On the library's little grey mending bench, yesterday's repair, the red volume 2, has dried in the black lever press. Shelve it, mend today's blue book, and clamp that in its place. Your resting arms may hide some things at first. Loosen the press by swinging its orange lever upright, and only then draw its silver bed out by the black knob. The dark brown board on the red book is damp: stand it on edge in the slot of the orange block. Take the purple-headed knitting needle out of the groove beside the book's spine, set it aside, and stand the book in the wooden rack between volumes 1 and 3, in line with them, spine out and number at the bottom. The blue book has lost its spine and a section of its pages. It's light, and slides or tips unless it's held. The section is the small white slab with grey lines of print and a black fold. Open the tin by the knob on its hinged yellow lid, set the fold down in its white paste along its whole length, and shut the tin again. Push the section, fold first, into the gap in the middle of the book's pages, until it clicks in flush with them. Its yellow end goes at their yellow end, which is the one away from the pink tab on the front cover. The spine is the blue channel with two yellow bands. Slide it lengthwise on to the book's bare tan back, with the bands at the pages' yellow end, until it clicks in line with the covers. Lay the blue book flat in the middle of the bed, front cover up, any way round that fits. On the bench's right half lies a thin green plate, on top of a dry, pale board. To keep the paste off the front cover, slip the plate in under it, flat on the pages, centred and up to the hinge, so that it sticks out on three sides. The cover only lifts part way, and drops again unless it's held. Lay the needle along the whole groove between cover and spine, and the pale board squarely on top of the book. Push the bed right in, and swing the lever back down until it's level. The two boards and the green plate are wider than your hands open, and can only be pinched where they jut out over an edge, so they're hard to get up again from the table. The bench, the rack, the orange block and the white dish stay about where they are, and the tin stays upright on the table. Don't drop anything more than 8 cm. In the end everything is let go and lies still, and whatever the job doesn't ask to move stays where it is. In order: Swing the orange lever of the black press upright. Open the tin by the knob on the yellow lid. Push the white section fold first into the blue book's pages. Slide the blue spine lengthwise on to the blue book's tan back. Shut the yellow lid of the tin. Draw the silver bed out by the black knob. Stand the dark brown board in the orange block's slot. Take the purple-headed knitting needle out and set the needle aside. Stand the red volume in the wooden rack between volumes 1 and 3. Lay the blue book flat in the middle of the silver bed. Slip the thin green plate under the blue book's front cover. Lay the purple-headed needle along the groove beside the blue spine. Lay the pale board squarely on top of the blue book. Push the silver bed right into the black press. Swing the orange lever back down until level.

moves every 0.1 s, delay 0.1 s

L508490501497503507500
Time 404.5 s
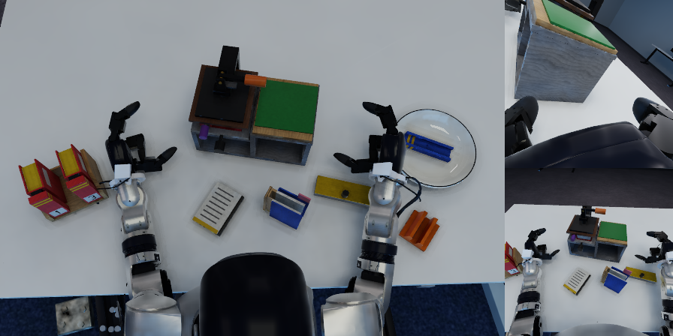C570 R545692340420517557544451575097e550699262 L448692346577487562439459568097e448700265

L516481502493505513500
L521472503491508518500
L521469503491508520500
L520466504491508520500
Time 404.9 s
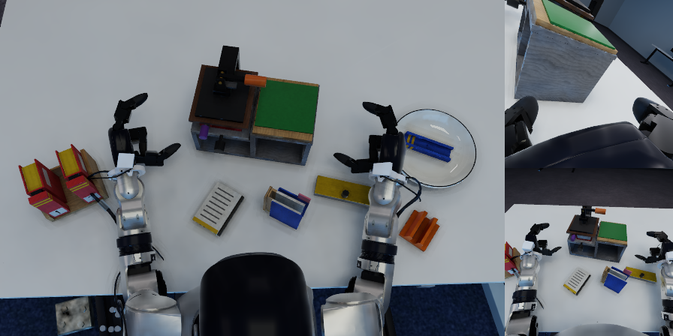C570 R545692340420517557544451575097e550699262 L453685347582503557450456575097e445698266

L519466504491508520500
L517467504491508519500
L515469503491507519500
L515471503491506519487
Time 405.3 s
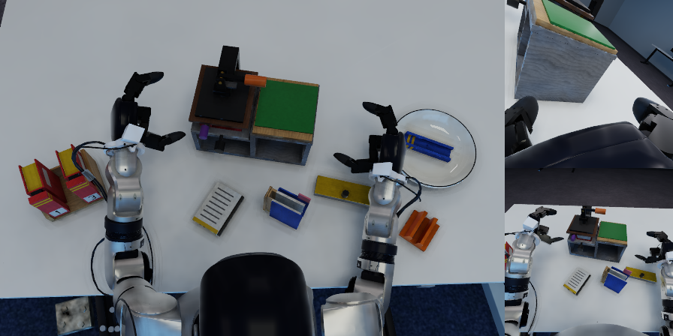C570 R545692340420517557544451575097e550699262 L461673348585528545471454584097e439690274

L515473504490505519487
L516475505490504519482
L515477505490503519487
L515481506490503519483
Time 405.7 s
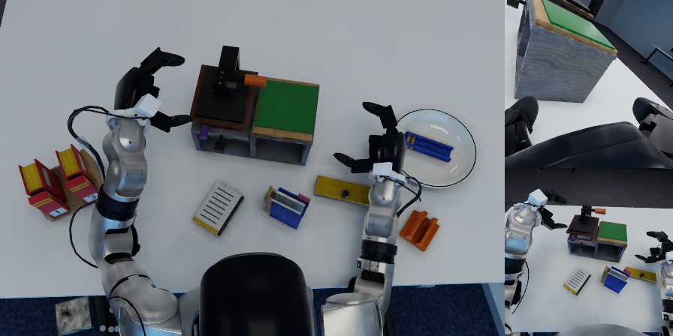C570 R545692340420517557544451575097e550699262 L469662349579552532491458591083e436676284

L515482506490502519487
L516485507490501520482
L516486507490500520487
L517489507490500519481
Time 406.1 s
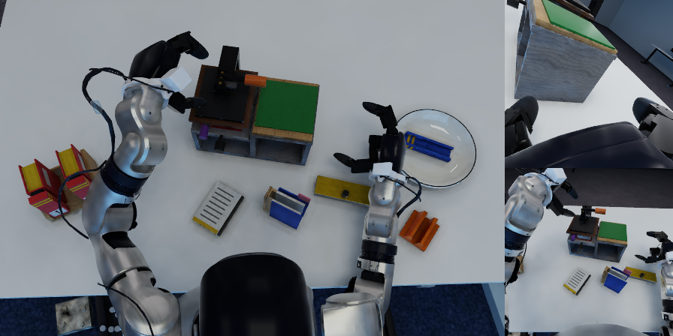C570 R545692340420517557544451575097e550699262 L477655350566573519508469595064e440660292

L519491507490500519486
L521495507490499519491
L519497507491498517500
L510498506493497512500
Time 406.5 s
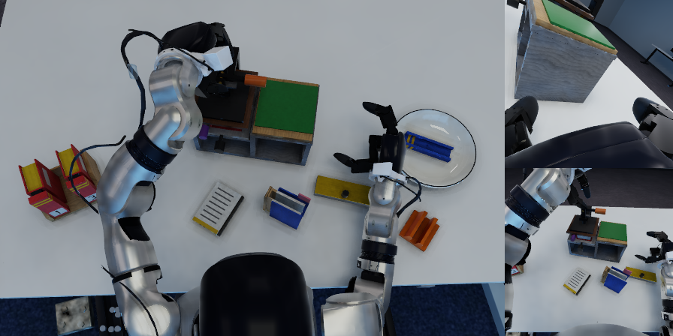C570 R545692340420517557544451575097e550699262 L487653351547588505518485597049e451647296

L506499506495496509500
L506499505496497507500
L507498504497497506500
L504497504498497505500
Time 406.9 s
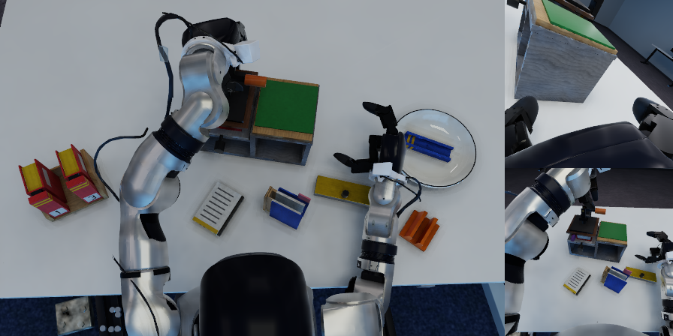C570 R545692340420517557544451575097e550699262 L493654352536593497520496598049e461642296

L500496504500497504500
L499497504500497503500
L500498503500497502500
L501498503500497502500
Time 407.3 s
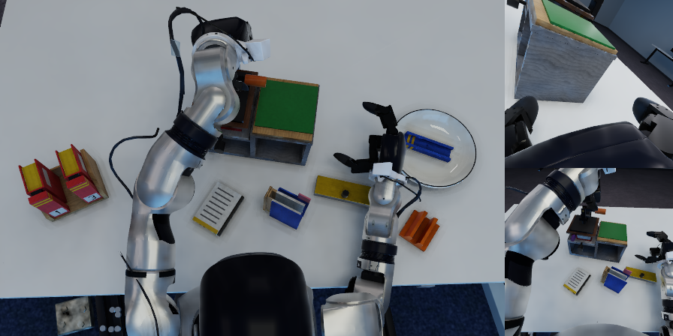C570 R545692340420517557544451575097e550699262 L495656352531595494520500598049e466641295

L501499503501497502500
L499497503501497501500
L497495503502497501500
L496493503502497500500
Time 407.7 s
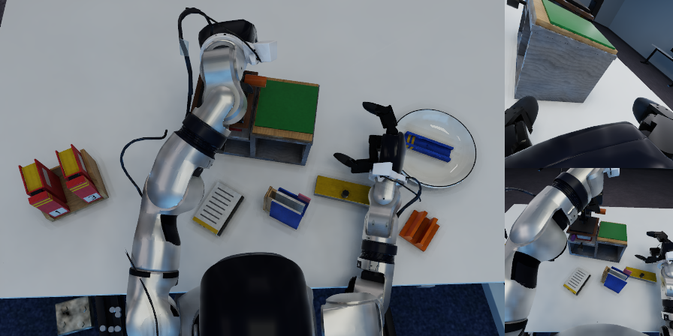C570 R545692340420517557544451575097e550699262 L496657352529595492519502598049e469641295

L496493502503498500500
L497493502502498500500
L497494502
L495495503502497500500
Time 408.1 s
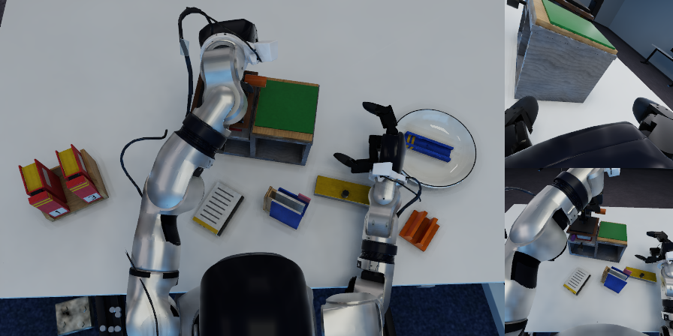C570 R545692340420517557544451575097e550699262 L497657352529595492520502598049e469641295

L495493502502498500500
L496494502502498500500
L495495503502497500500
L495495503502497500500
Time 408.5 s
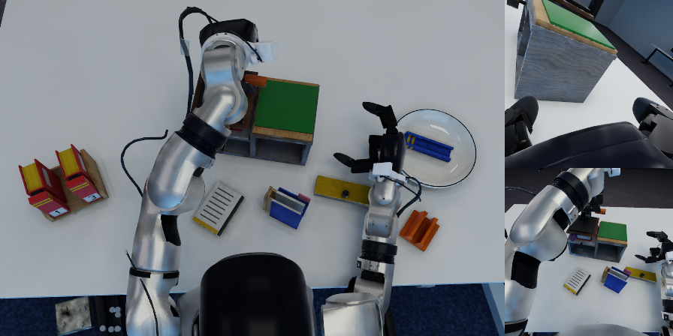C570 R545692340420517557544451575097e550699262 L497657352529595493520502598049e470641295

L495495503502497500500
L495495503502497500500
L495495503502497500500
L496500503502497500500
L497504503502497500500
L498506503502497500500
L497502503503496499500
L497501504503496499500
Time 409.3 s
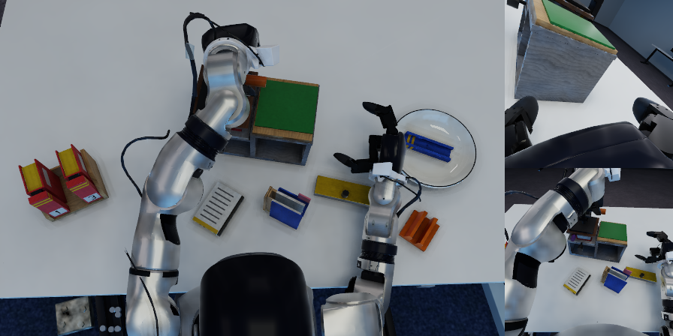C570 R545692340420517557544451575097e550699262 L497660352529595493520502598049e469642296

L497502504503496500500
L497501504502496500500
L497501503502497500500
L497501503502497500500
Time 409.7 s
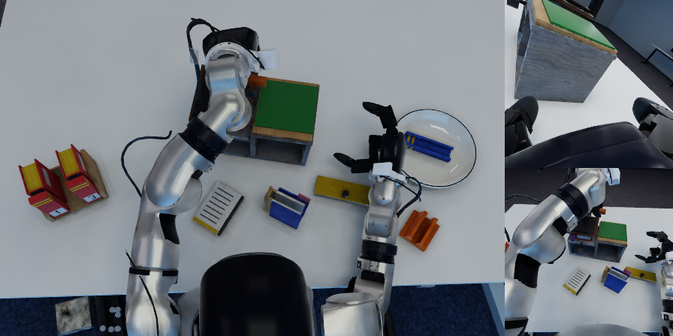C570 R545692340420517557544451575097e550699262 L498662352529595494518501598049e468644296

L497499503502497500500
L496496504503497500500
L496496503502498500500
L496495503
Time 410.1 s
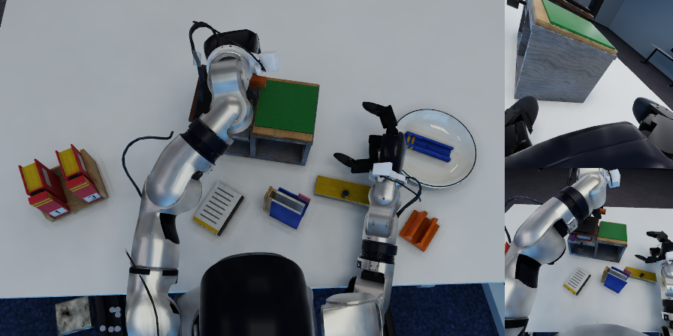C570 R545692340420517557544451575097e550699262 L498663352529596494518501598049e468645296

L495495503502497499500
L495495504502497499500
L495495503502497499500
L495495504502497500500
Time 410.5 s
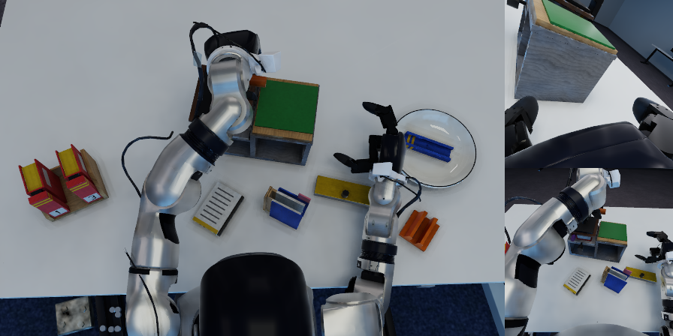C570 R545692340420517557544451575097e550699262 L498663352529596494518500598049e468645296

L496495503
L496495504502497500500
L496494503
L496494503
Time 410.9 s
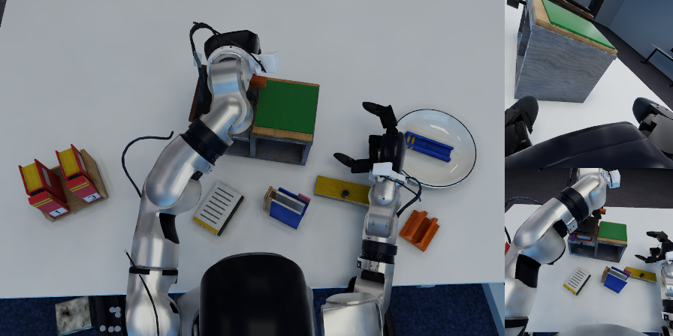C570 R545692340420517557544451575097e550699262 L498663352529596494518501598049e468645296

L496494503
L495494504
L496494503
L495494504
L495494504502498499465
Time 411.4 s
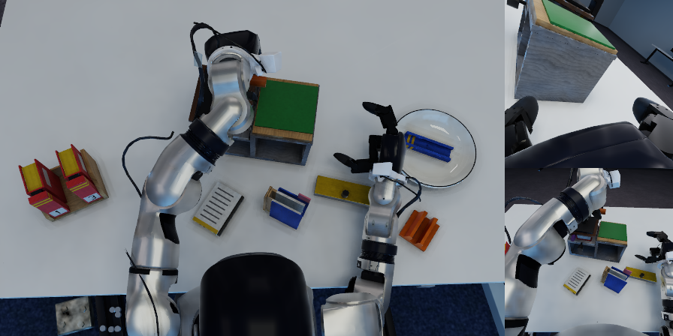C570 R545692340420517557544451575097e550699262 L498663352529596494518500598049e468645296

L495494504502498499465
L496494503502498499475
L496495503501497499489
L496494504502497499500
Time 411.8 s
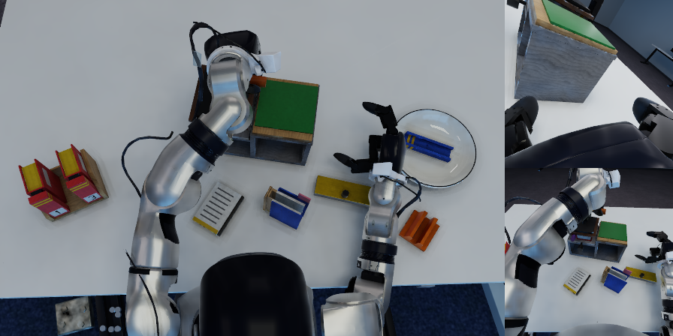C570 R545692340420517557544451575097e550699262 L498663352529596494518501598018e468645296

L496494504502497499500
L496494504503497500500
L496494504503497500500
L496494504503497500500
L496494504503497500500
L496494504503497500500
L496494504503497500500
L496494504503497500500
L496494504502498500500
L496494504502498500500
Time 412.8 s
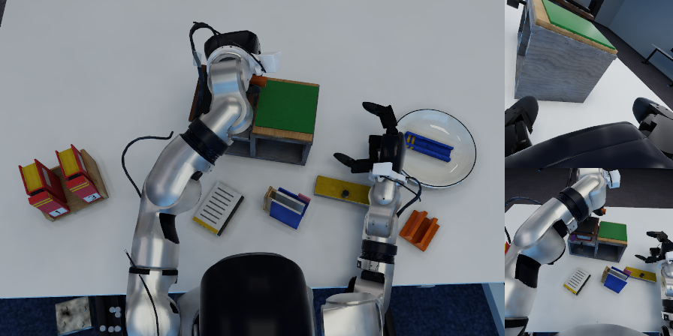C570 R545692340420517557544451575097e550699262 L498663352529596494518501598018e468645296

L496494504502498499500
L497494503503498499500
L497495503503498499500
L496495503503498500500
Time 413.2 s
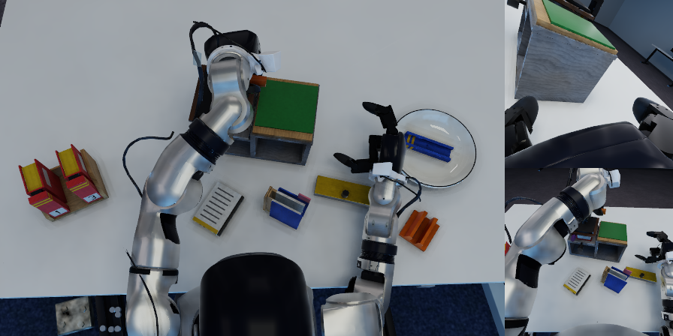C570 R545692340420517557544451575097e550699262 L498663352529595494518501598018e468645296

L496495503
L496495504
R500501496502497493500 L496491504501499494500
R500502491504493485500 L495488503500499488500
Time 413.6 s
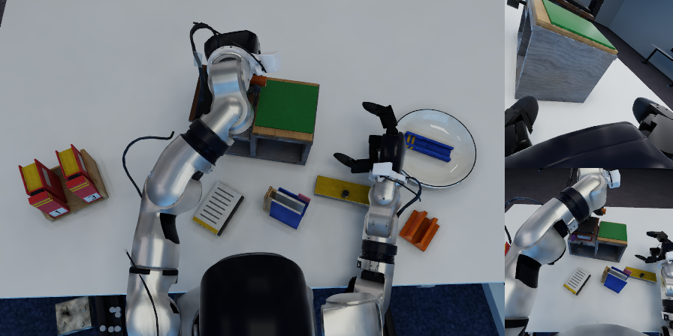C570 R545692340420517557543450575097e551699261 L498663352530595494517501598018e468645296

R499501488505491480500 L496484503499499482500
R499501488506490479500 L495483503499498479500
R499499488506490479500 L493482503498498477500
R500499488506491479500 L493482503498498477500
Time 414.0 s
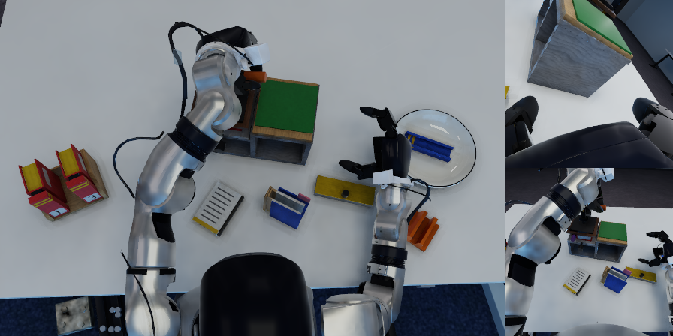C570 R546692336419530551524438575097e555698259 L498660352547588491518500598018e464646297

R501499488507491478500 L492482503498498477500
R502499488507491478500 L490483504498498477500
R502500487507491479493 L490483504498499477500
R503499486507492479493 L489484504498499477500
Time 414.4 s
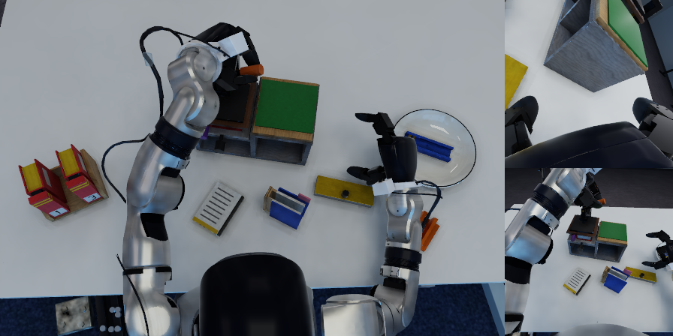C570 R547692332424546545498428570097e560695257 L497656352569572488518500598018e460648297

R503499486507492479486 L487484504498498477500
R504498487507493479488 L487485504498498477500
R505498487508493480484 L486486504498498477500
R505498487508493480488 L485486504498498477500
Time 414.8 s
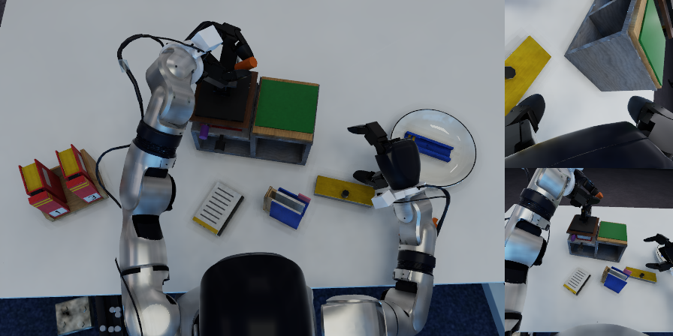C570 R547693327432561541472427562084e564692255 L495652352585550485518499598018e456651297

R505498487507493479484 L485487504497498478500
R505498487507494479489 L484488504497498478500
R504498487507493479485 L483489504497498477500
R503498487508493479489 L483490504498498477500
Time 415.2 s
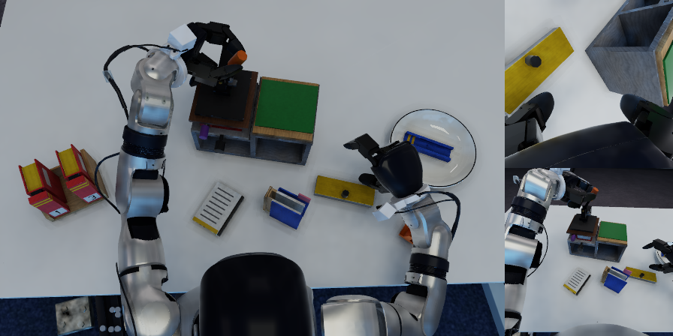C570 R549693322445573540448432552068e567689254 L492649353595526484517499599018e453655297

R503498487507493479485 L483491504498498478500
R502499487507493478490 L482492504498498478500
R502499488507493478486 L483493504497499478500
R502500488507493478489 L484494503497499479500
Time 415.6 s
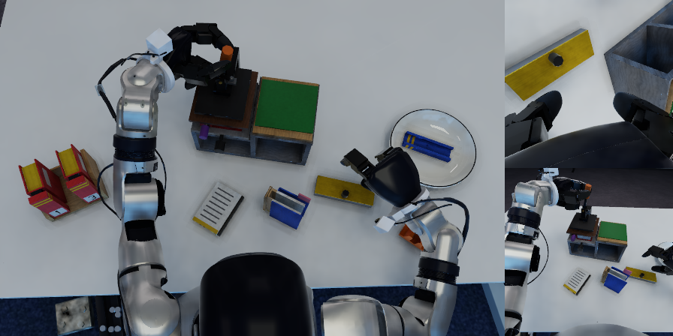C570 R549694318461582541427445540052e569686251 L488647354599500484516498599018e451659296

R502500489506493479487 L487495503498499483500
R501501489506493479491 L489496502499498486500
R501501489506493479494 L492496502500498492500
R501502489505493478500 L493496502501498495500
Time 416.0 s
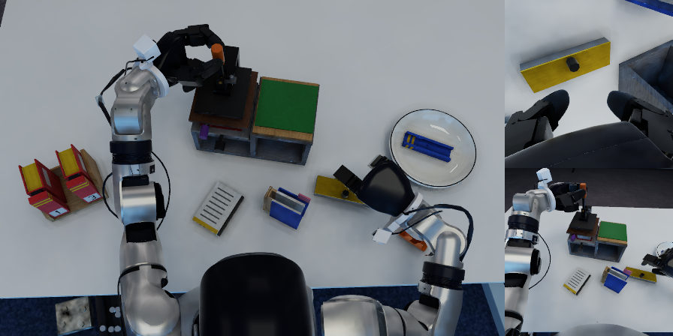C570 R548695314478587544411463528040e570685249 L485647354597482485515498599018e450662296

R500503490505492478500 L494497502501498498500
R499505490505492478500 L494497501
R499507492504493480500 L494497501501498498531
R500507493503493481500 L494497501501498498531
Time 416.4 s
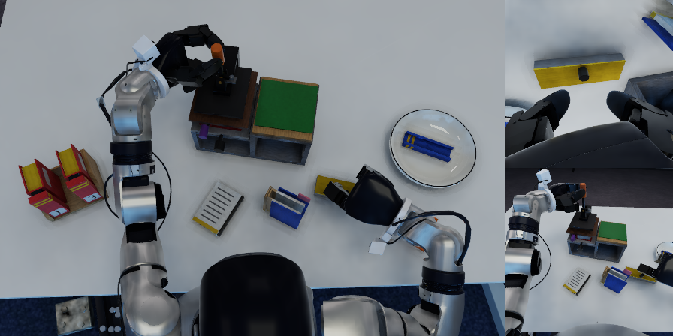C570 R547697310496588548402487516039e570684248 L485647354597480486514498599019e450663296

R501508497502495486500 L496496500501500499523
R501509499501496489500 L499495498501501499516
R501506501501499495500 L500495498501501499511
R502503501 L501494497502502499508
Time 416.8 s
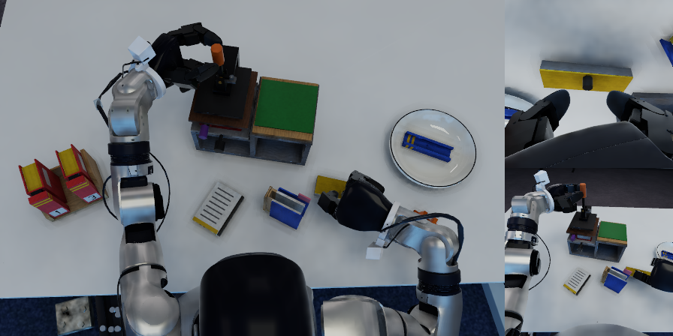C570 R547700309507586550400503508039e570684248 L483647356597480489511499599037e450663296

R502500501 L501494497502502499507
R503499501 L501494497502502499506
R502499501 L496495498502502499506
R502499501 L491496499502502499505
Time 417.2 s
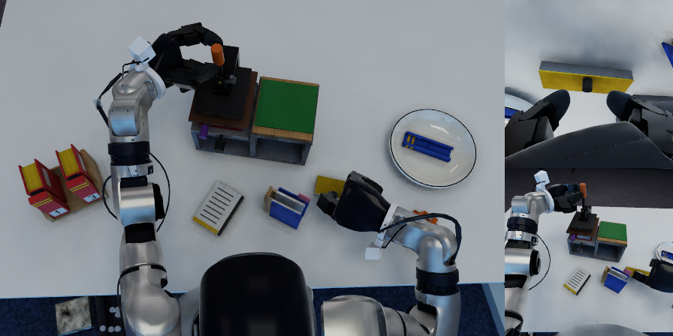C570 R547700309507586550400504508039e570684248 L483648355597480488512499599040e450663296

R502499501 L492495499502501499505
R503499501 L493495499503502499505
R503499501 L494494498503502499505
R503499501 L492495499502502499505
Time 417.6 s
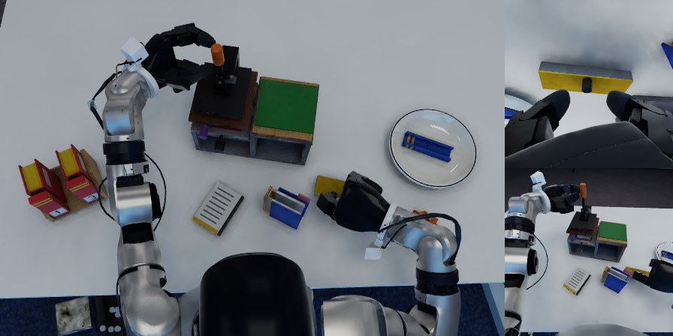C570 R546700309507586550400504508039e570684248 L479648356597480488512499599040e448662295

R503499501 L493495498502502499505
R503499501 L493495499502502499505
R503499501 L494495499503502499505
R502499501 L495495499503501499505
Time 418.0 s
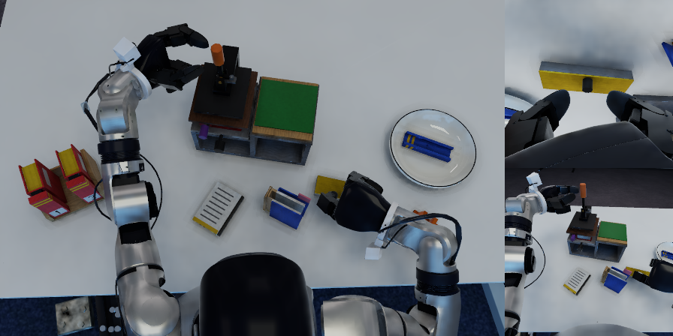C570 R547700309507586550400504508039e570684248 L476649356597480488512499599040e447661295

L498494498503501499505
L500493497503502499505
L501493497502502499505
L501493497502502499505
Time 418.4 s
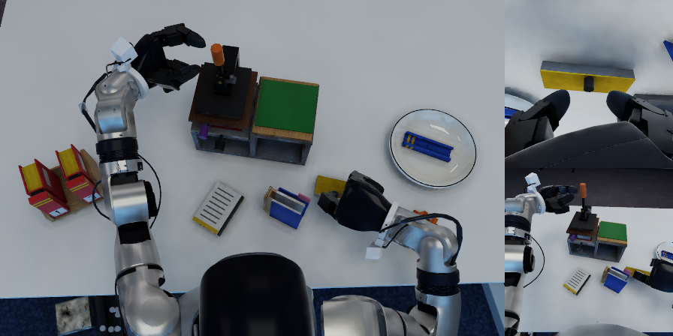C570 R547700309507586551400504509039e570684248 L475649357597480488512499599040e447660295

L501493497502501499505
L501493497502501499505
L501492497503501499505
L500494498502502499505
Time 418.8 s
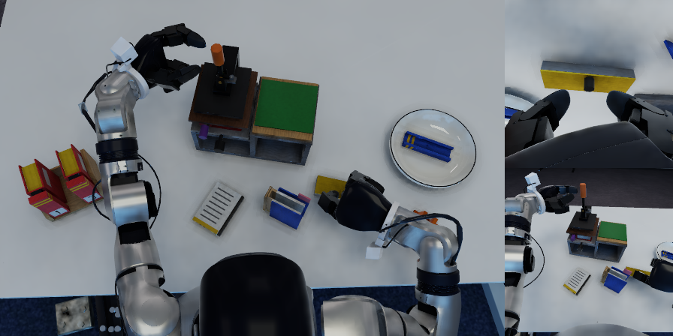C570 R547700309508586551400504509039e570684248 L475649356597480488512499599040e447660295

L500494498502502499500
L500494498
L501493497
L501493497503501499500
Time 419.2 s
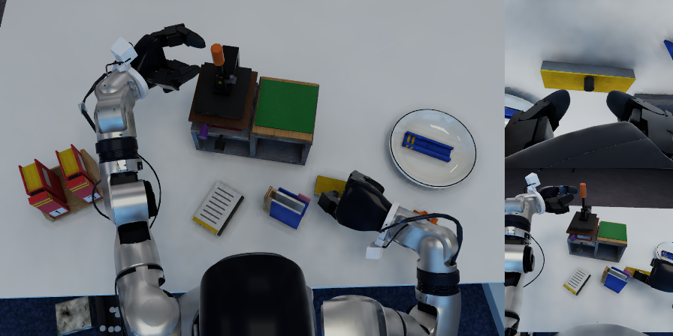C570 R547700309508586551400504509039e570684248 L475649357597480488512500599040e447660295

L501493497503501499500
L501493497502501499500
L501494498
L500494498502502498500
